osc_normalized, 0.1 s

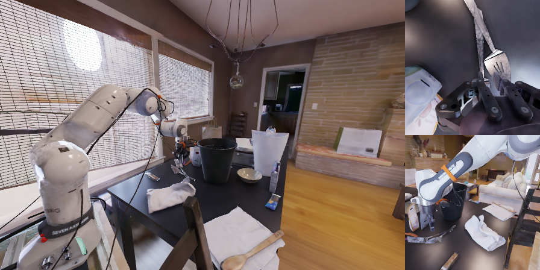R 647 254 80, -2 1 -100, -94 35 2, 27. Camera 25 -601 544, 69 69 -23, 71 -71 1

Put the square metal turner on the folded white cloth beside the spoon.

[0.000, 0.000, 0.000, 0.000, 0.000, 0.000, 0.39]
